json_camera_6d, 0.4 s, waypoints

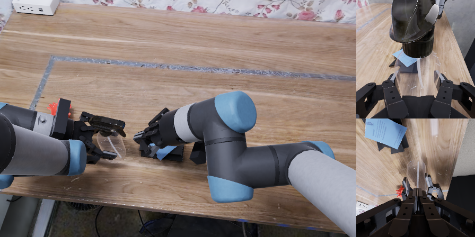R -86 45 832, -68 20 71, -31 79 -52, 1. L -171 65 916, 88 24 40, 2 84 -54, 56. Camera 877, 0 -54 -84
{"right": {"position": [-0.086, 0.045, 0.832], "rotation": [0.670, 0.572, 0.474, -0.308, 0.795, -0.523], "gripper": 0.001}, "left": {"position": [-0.171, 0.065, 0.916], "rotation": [0.470, -0.483, -0.739, 0.017, 0.842, -0.540], "gripper": 0.056}}

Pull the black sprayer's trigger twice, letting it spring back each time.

{"right": {"position": [-0.082, 0.035, 0.812], "rotation": [0.670, 0.569, 0.477, -0.310, 0.798, -0.516], "gripper": 0.000}, "left": {"position": [-0.171, 0.054, 0.900], "rotation": [0.469, -0.479, -0.742, 0.011, 0.844, -0.537], "gripper": 0.016}}
